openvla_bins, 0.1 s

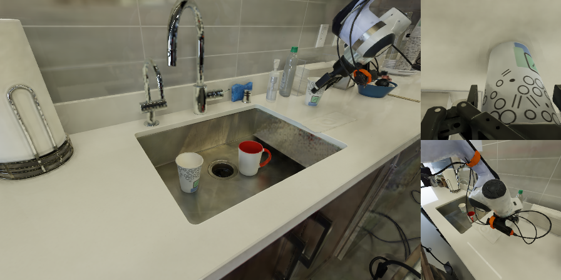R 476 -218 903, -33 49 81, -81 28 -51, 83. Camera 336, 2 -86 -52

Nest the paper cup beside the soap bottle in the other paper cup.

128 127 128 128 128 128 240
